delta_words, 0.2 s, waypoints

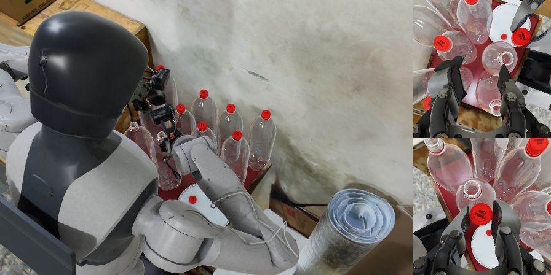R -115 1013 691, -35 66 66, 88 0 47, 29. L -156 967 770, 60 79 -14, -23 1 -97, 43. Camera 1356, 0 82 57, 100 0 0

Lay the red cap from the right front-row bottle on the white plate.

R right 22 down 30 near 5 tipnear 1 close 29 L right 33 down 6 away 5 tipnear 1 cw 5 tipright 4 open 1
